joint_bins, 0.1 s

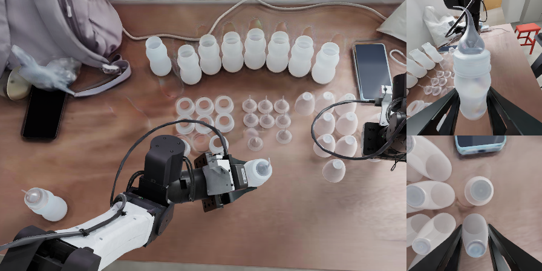R joints -5 101 57 -31 -1 0, 351 -256 29, 26 0 -97, -7 -100 -2, 43. L joints -19 81 20 26 45 38, 253 15 100, 31 -86 -40, -95 -25 -20, 45. Camera 3 9 839, 41 12 -91, 7 -99 -10

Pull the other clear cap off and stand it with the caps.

127 128 128 128 127 127 0 128 128 128 128 128 128 0
